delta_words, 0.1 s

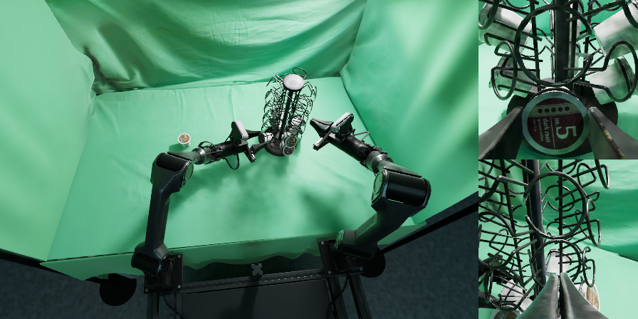R 246 785 575, -67 15 72, 73 1 68, 0. L 73 927 603, 90 15 40, 40 0 -91, 49. Camera 991, -1 87 49, 100 1 0

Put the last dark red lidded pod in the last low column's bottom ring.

R right 0 L up 1 tipaway 0 open 25
